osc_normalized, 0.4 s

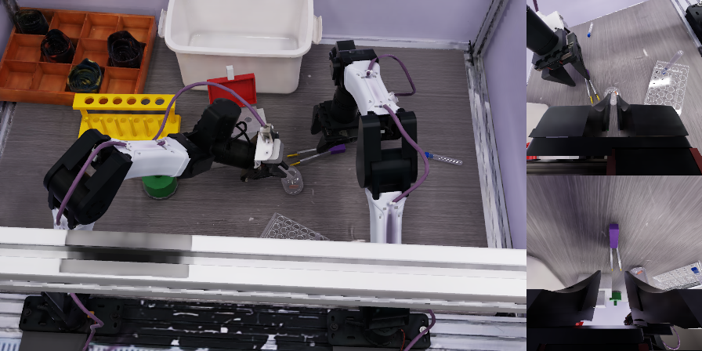R 416 -187 61, -3 7 -100, -97 -24 1, 47. L 305 -104 103, 0 -93 -37, -97 8 -21, 11. Camera -391 -88 1284, 50 2 -87, 5 -100 0

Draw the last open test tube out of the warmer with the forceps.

[0.000, 0.000, 0.000, 0.000, 0.000, 0.000, -0.11, 0.001, -0.005, 0.004, 0.002, -0.006, -0.004, 1.00]
